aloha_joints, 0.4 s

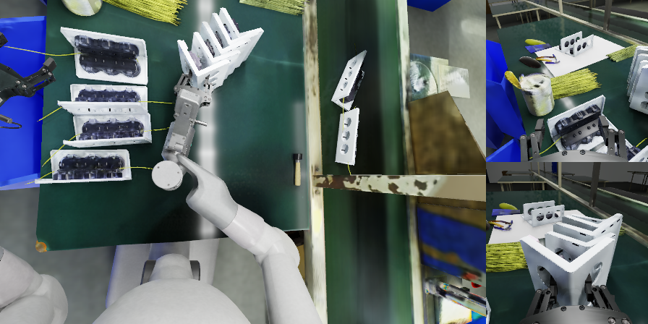R joints 29 5 -63 -88 32 12 -70, 545 15 140, 99 -12 -10, -12 -99 7, 33. L joints 3 13 -30 -126 0 49 -48, 466 312 229, 93 -26 -25, -28 -96 -3, 70. Camera 297 37 701, 9 -28 -96, 13 -95 29
[0.045, 0.219, -0.526, -2.202, -0.001, 0.855, -0.840, 1.00, 0.498, 0.079, -1.100, -1.531, 0.560, 0.203, -1.229, 0.47]

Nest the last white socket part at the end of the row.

[0.045, 0.219, -0.526, -2.202, -0.001, 0.855, -0.840, 1.00, 0.466, 0.051, -1.044, -1.505, 0.507, 0.206, -1.173, 0.40]
